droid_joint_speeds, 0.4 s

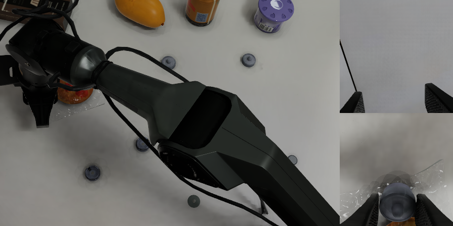R joints 54 152 -133 -3 60 -41, 322 163 32, 14 19 -97, 98 13 17, 29. L joints -13 98 -43 -1 -48 6, 473 217 258, 98 -18 -8, -19 -98 -8, 50. Camera 3 -6 708, 39 -10 -92, -1 -99 10

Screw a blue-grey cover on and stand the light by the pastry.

[0.00, 0.03, -0.05, 0.00, 0.03, 0.01, 0.83, 0.00, 0.00, 0.00, 0.01, 0.00, 0.00, 0.49]
